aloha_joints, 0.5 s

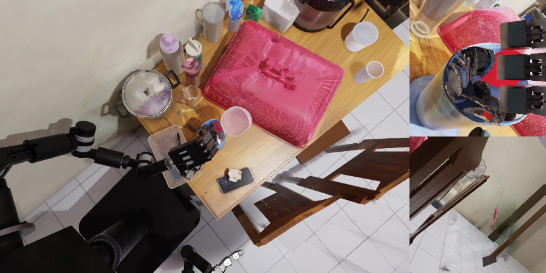R joints 96 -74 -122 -49 87 -127 -9, 342 -470 185, 93 -1 -35, 2 100 1, 114, tips -112 -40 144, -162 -174 130, -136 -195 131, -110 -215 123. L joints -121 -81 -28 52 -72 52 -109, 572 -8 181, 49 16 -85, 83 22 52, 28, tips -112 67 130, -98 100 127, -75 118 127, -52 137 120. Camera 507 -60 1286, 8 8 -99, 69 -72 0
[-2.112, -1.406, -0.494, 0.901, -1.261, 0.905, -1.910, 0.24, -0.112, 0.067, 0.130, -0.098, 0.100, 0.127, -0.075, 0.118, 0.127, -0.052, 0.137, 0.120, 1.674, -1.288, -2.134, -0.859, 1.524, -2.215, -0.154, 1.00, -0.112, -0.040, 0.144, -0.162, -0.174, 0.130, -0.136, -0.195, 0.131, -0.110, -0.215, 0.123]

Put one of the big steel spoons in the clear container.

[-2.116, -1.378, -0.522, 0.958, -1.346, 0.816, -1.871, 0.25, -0.112, 0.067, 0.130, -0.098, 0.100, 0.127, -0.076, 0.120, 0.127, -0.053, 0.139, 0.120, 1.674, -1.288, -2.134, -0.859, 1.524, -2.215, -0.154, 1.00, -0.112, -0.040, 0.144, -0.162, -0.174, 0.131, -0.136, -0.195, 0.131, -0.109, -0.214, 0.123]
